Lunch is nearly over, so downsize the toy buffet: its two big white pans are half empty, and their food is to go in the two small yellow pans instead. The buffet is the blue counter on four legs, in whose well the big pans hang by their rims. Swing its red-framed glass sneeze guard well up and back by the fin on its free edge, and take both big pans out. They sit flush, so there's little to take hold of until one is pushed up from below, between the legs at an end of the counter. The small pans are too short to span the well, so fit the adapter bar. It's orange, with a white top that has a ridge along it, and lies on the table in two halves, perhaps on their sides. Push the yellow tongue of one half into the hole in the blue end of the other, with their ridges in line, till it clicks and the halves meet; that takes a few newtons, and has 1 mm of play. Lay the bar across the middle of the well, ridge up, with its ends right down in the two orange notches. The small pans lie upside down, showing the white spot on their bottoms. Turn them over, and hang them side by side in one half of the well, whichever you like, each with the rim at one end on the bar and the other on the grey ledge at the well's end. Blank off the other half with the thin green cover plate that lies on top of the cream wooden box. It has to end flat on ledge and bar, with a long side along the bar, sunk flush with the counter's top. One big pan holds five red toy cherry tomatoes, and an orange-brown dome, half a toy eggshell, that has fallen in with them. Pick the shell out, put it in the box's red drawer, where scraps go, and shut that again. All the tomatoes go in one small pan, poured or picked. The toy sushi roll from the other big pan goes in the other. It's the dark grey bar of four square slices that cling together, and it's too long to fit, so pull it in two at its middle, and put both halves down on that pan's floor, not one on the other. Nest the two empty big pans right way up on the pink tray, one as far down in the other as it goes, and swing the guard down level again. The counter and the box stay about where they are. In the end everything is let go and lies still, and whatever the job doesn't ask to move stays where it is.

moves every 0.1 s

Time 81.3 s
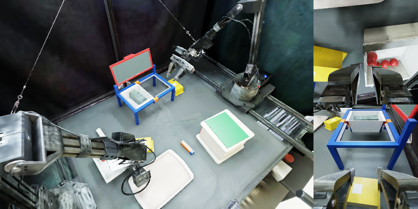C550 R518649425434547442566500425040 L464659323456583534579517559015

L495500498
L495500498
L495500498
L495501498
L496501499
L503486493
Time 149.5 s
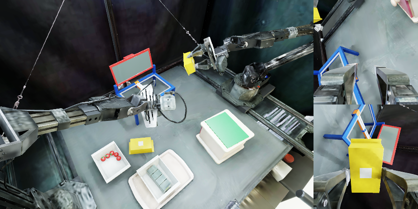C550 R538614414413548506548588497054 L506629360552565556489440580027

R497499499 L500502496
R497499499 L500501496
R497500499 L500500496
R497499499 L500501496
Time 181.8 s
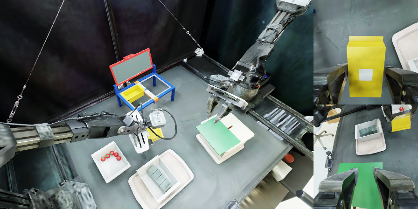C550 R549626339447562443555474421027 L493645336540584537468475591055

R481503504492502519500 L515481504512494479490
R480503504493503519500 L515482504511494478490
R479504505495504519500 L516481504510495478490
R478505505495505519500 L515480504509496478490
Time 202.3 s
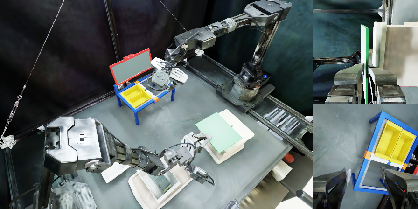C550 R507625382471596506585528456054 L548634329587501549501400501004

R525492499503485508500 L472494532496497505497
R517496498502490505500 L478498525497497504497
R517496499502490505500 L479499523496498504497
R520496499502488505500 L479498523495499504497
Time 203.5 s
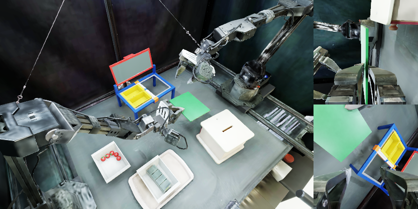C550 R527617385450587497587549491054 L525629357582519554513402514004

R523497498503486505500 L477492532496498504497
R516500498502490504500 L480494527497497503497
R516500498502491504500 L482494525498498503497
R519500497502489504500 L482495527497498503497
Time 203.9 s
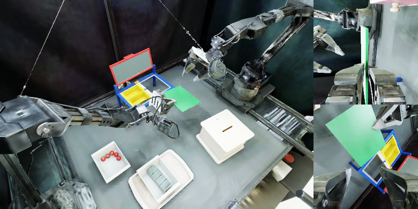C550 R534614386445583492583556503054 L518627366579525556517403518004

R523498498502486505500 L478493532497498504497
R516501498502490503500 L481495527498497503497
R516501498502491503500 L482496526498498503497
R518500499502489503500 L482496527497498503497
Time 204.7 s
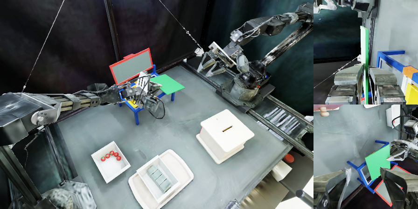C550 R548609386437575480570566526054 L503623385574534558523406526004

R521501500502489503500 L479506532496498504497
R515502500502491502500 L481506527497498504497
R513503501502493501500 L485511521498499503497
R511503500501494500500 L489513517
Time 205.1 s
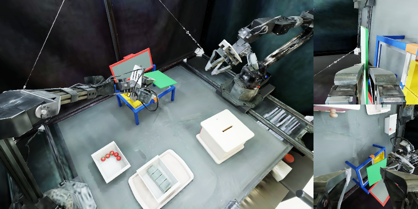C550 R554607386434571474562570535054 L496624393571539558527408528004

R510503500501494500500 L491515515
R508505500501495499500 L491513514
R507505500501497499500 L493510512498499500497
R505505499501497498500 L495509510
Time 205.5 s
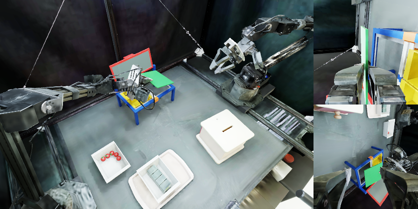C550 R558606387434569471558572539054 L493627397571539558527408529004

R504505499501497499500 L496508508
R503506499501497498500 L496508508
R502505499501498498500 L495508508
R502505500501498498500 L496509508
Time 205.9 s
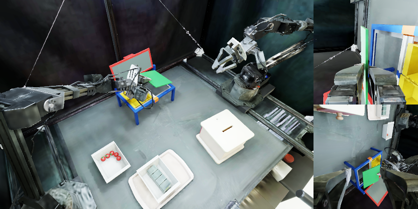C550 R559605387433568469555572542054 L491628399571540558528408529004

R501506499501498498500 L498507506
R499507500501499497500 L499506504
R499507499500500496500 L501504502
R498507499500500496500 L501505502
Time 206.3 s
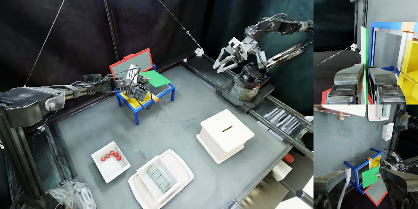C550 R560605387433568469554573542054 L491629400571540558528408529004

R497506499500500497500 L501505502
R497506499 L501505502
R497506499501500497500 L501504502
R497506499501500497500 L501504502
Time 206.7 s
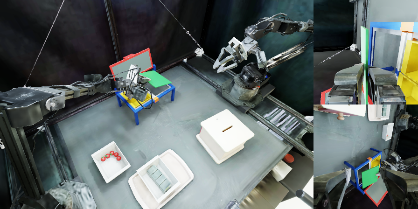C550 R560605387433568469554573542054 L491629400571540558528408529004

R497506498 L500503501
R498506498500500497500
R498506497
R498506497
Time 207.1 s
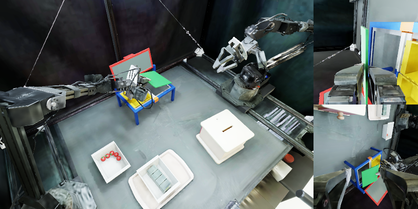C550 R560605388433568470555573542054 L491630400571540558527409530004

R498506497500499497500
R497507497500499497500
R497506498501499497500
R498507498501500497500
R498507498501500497500
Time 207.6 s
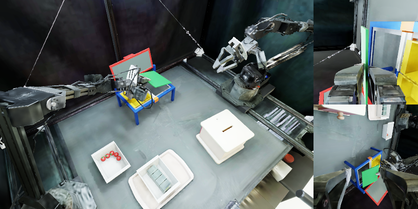C550 R560606388433568470555573542054 L491630401571540558527408530004

R498507497500499497500
R497506497500499497500
R497506498500499497500
R497506499501500497500
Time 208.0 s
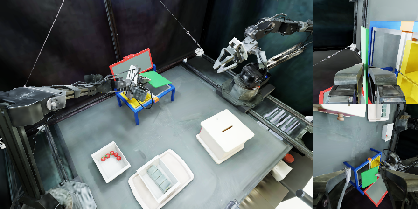C550 R560605387433568469554573542054 L491630401571540558527409530004

R497506499501500497500
R497506499501500497500
R497506498500500497500
R498506497500500497500
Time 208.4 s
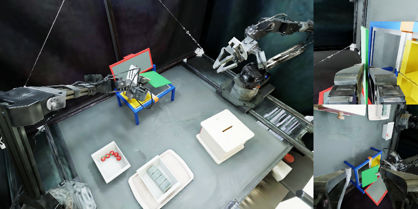C550 R560606388433568470554573542054 L491630401571540558527409530004

R498506498500500497500
R497506497500499497500
R497506497500499497500
R497507498501500497500
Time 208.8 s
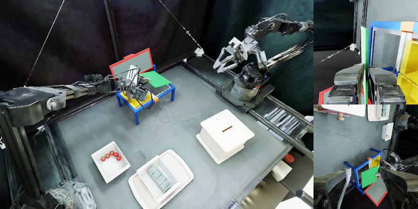C550 R560605387433568469554573542054 L491630401571540558527409530004

R497507499501500497500
R497507498501499497500
R497507498500499497500
R497507498500499496500
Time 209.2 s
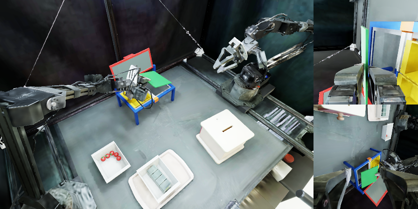C550 R560605387433567469554573542054 L491630401571540558527409530004

R497506499500500496500
R497507499501500496500
R497507498501500497500
R497507498501500497500
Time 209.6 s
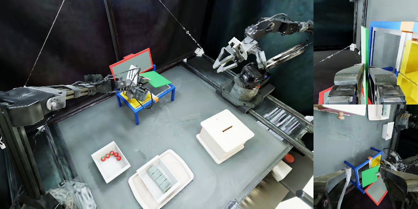C550 R560605388433568470554573542054 L491630401571540558527409530004

R497506497500499497500
R497506497500499497500
R497506498500500497500
R497506499501500497500
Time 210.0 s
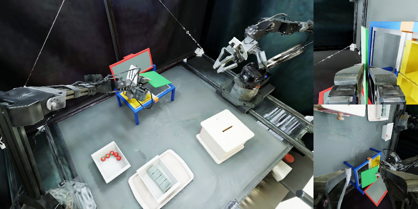C550 R560605387433567469554573542054 L491630401571540558527409530004

R497507499501500496500
R497506498500500497500
R497507498500500496500
R497506498500500496500 L502502501495501506497
R497507498500500496500 L502501502491501511497
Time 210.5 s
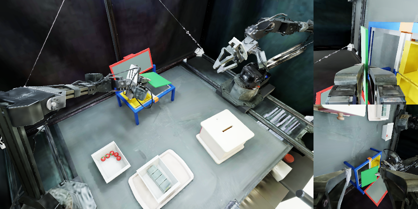C550 R560605387433568469554573542054 L491630401570545556528411536004

R497507498501500497500 L502502503493502512497
R497506498501500497500 L503503502497504511497
R497506498500500497500 L502505501499503507497
R498506497500499497500 L501507501500502504497
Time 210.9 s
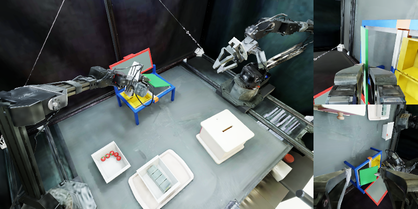C550 R560605387433568469554573542054 L491632402566554552537416540004

R497506498500499497500 L500505502
R497506498501500497500 L500502504
R497506499501500497500 L498502504
R497506498501499497500 L497502504
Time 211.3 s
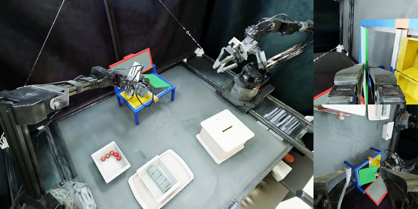C550 R560605387433568469554573542054 L491632402566555551538417540004

R497506498500499497500 L497502503502500502497
R497506498500500497500 L498503502503500503497
R497506499500501497500 L499503501504500503497
R497506499501500496500 L500504499504500503497
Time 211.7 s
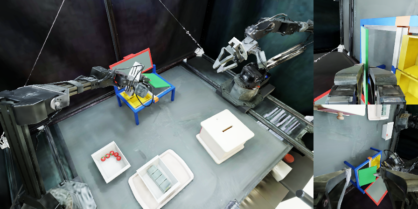C550 R560605387433568469554573542054 L491632403566554552540416537004

R497506498501499497500 L499505498502499503497
R498507497501499497500 L498504499
R497506497500499497500 L499501500500499501521
R497506497500499497500 L501499501500500501521
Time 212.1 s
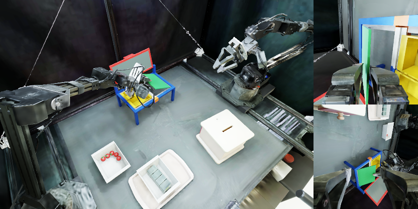C550 R560605387433568469554573542054 L491633403564555553541416537015

R497506498500500497500 L504497501501500501515
R497506499501500497500 L505494503
R497506499501500497500 L507496504
R497506498500500497500 L508499504502501499500
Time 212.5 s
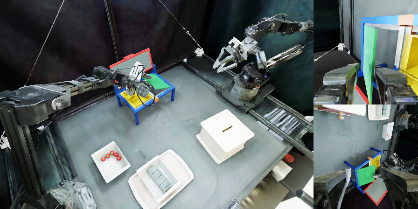C550 R560605387433568469554573542054 L492632404564554554540416536023

R497506498500500497500 L506506502499501503500
R497506498500500496500 L502511500495500507500
R497506497500500497500 L500514498492501512500
R497507498500500496500 L501515497491502515500
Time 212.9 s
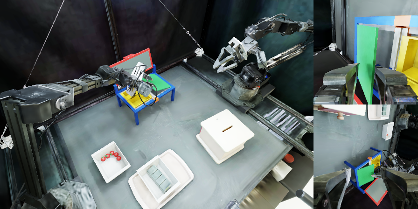C550 R560605387433568469554573542054 L492636404559563550545423545023

R497506498501499497500 L499512496493503514500
R498506498501499497500 L497509496495503512500
R497506498501500497500 L495504495498503507500
R497506498501500497500 L493500495501502504500
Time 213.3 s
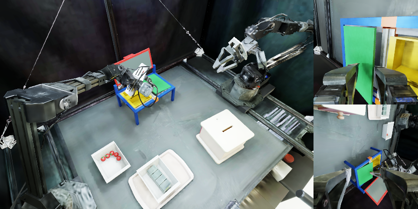C550 R560606388433568470554573542054 L491639402553573543554432549023

R497506497500499497500 L492497494
R497506497500499497500 L491495493
R497506498500500497500 L489488492
R497506499501500497500 L486484491
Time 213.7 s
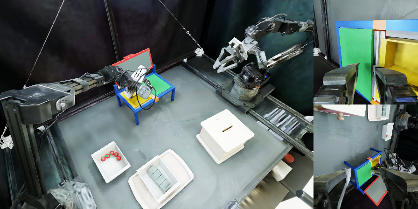C550 R560605387433568469554573542054 L489639399553574542555432549023

R497506499501500497500 L481477489
R497506498500500497500 L479472486
R497506498500500496500 L484478490
R497506498500500497500 L491488495
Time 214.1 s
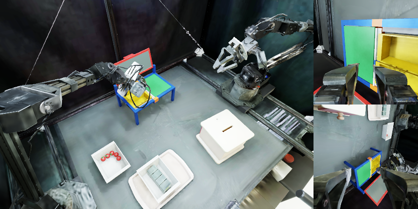C550 R560605387433568469554573542054 L484632395553573543555432548023

R497506498500499497500 L496496498
R497506498500500497500 L497498498
R497506499500500497500 L497497499
R497506499501500497500 L497497499
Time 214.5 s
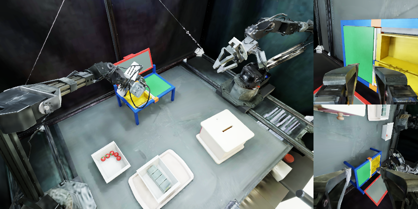C550 R560605387433567469554573542054 L484632395553573543555432548023

R497506498501500497500 L497496499
R497506498501500497500 L497497499
R498506497500499497500 L497497499
R497506497500499497500 L497497500
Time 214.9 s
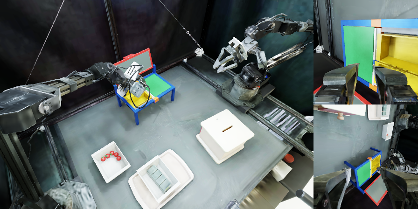C550 R560605387433568469554573542054 L484632395553573543555432548023

R497506498500499497500 L497497500
R497506499501500497500 L498498500
R497506499500500497500 L498498500
R497506499500500496500 L498497500
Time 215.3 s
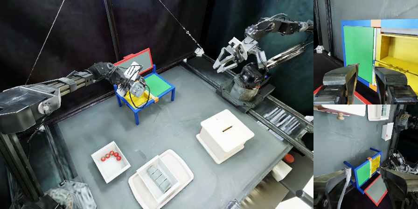C550 R560605387433567469554573542054 L484632395553573543555432548023

R498506498500500496500 L498497500
R497507499501501496500 L498498500
R497506498501500497500 L498499500
R497506497501499497500
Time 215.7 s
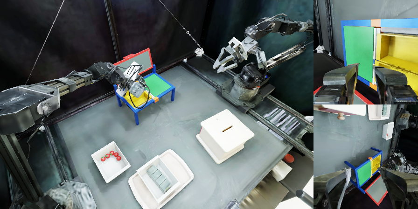C550 R560606388433568470555573542054 L484631395553573543555432547023

R497505497
R497506498500499497500
R497506498500499497500
R497506498500500497500
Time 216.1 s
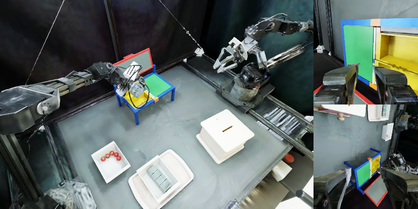C550 R560605387433568469554573542054 L483631395553573544556432547023

R497506499501500497500
R497506498501500497500
R497506497500499497500
R497506497500499497500
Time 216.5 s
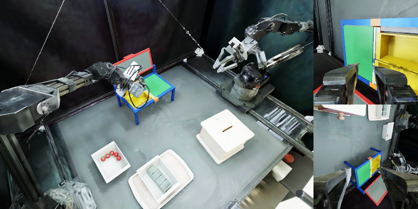C550 R560606387433568469554573542054 L483631395553573544556432547023

R497506497500500497500
R497506498501500497500
R497506498501499497500
R497506497501499497500
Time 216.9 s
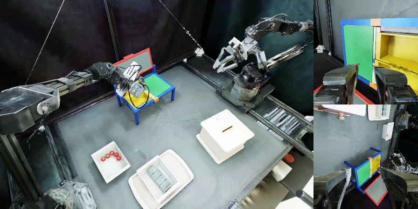C550 R560606387433568469554573542054 L483631395553573544556432547023

R497506498500500497500
R497506498500500497500
R497506498500500497500
R497506498500499497500
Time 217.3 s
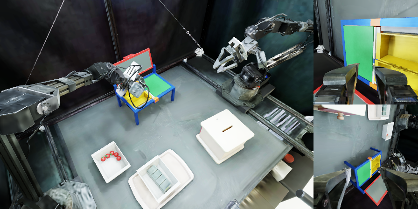C550 R560605387433568469554573542054 L483631395553573544556432547023

R497506497500499497500 L504498485502498497529
R497506499501500497500 L507496471504495494529
R497506498501500496500 L511493462505494492517
R497506498500500497500 L514493459506494493500
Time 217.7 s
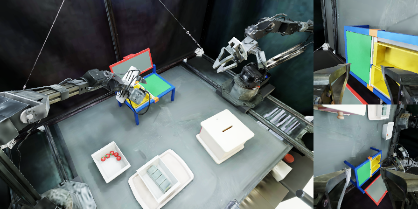C550 R560605388433568470554573542054 L485630386554567551549426546051

R498507497500499496500 L514495458505494495500
R497506497500499497500 L512495458505493496500
R497506498501500497500 L509499472503496497500
R497506499501500497500 L508500472503496499500
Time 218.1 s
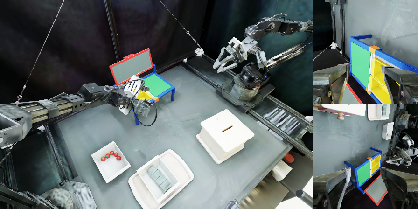C550 R560606387433568469554573542054 L488627374554561559542421544051

R497506498501500497500 L507500468503495500500
R497506497500499497500 L512499460504496501500
R497506497500499497500 L511501471
R497506498500499497500 L509502472501498502500
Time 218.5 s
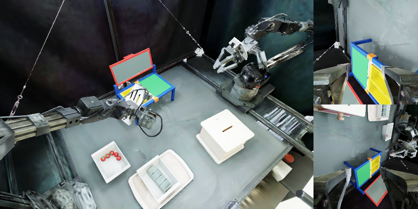C550 R560605387433568469554573542054 L491626363551558564541419541052

R497506499501500497500 L507502469501497503500
R497506499501500497500 L511501464502498503500
R497506498500500497500 L510503471498498503500
R497506497500500497500 L504506484496498501500
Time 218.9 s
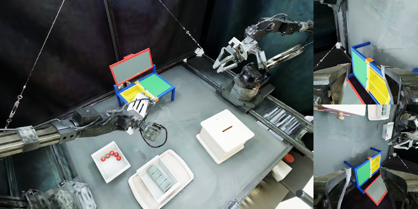C550 R560605388433568470554573542054 L494625353548557567543419539052

R497506497500500497500 L504508480495497502500
R498506497501499497500 L507509469496498505500
R498506497501499497500 L513511458497499507500
R498506498500499497500 L513514456495500509500
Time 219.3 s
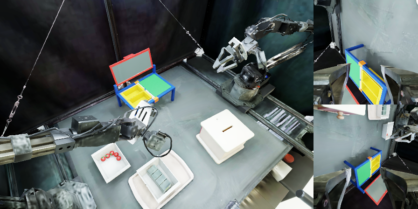C550 R560605387433567469554573542054 L496626343542562566546422543052

R498506497500499496500 L511516458493500511500
R498506498500500496500 L510518460492500512500
R497507499501500497500 L511518461491500513500
R497506498501500497500 L513517461490501514500
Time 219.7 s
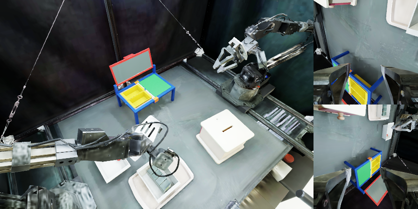C550 R560606388433568470554573542054 L498631329532574560556434551052

R497506498500500497500 L511516469491501512500
R497505497500499497500 L512516469489500513500
R497506497500499497500 L512518466488500515500
R497506498500500497500 L511513475491501511500
